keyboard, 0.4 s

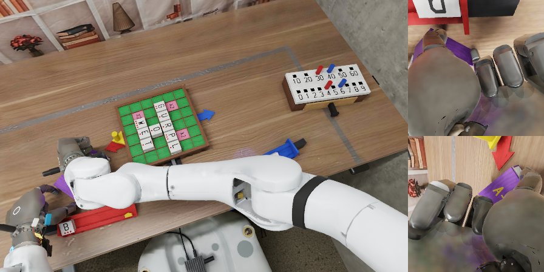R -310 740 303, 30 71 64, 90 1 -43, 76, tips -74 -122 232, -71 -214 231, -30 -138 133, -6 -138 135, 8 -150 123. L -386 768 174, 13 97 22, -87 0 50, 50, tips -69 136 222, -71 199 223, -35 150 122, -17 156 123, 5 158 114. Camera 783, 0 90 44, 100 0 0

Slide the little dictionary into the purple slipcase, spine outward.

R> a5 s9 i1 e1 x8 L> x1
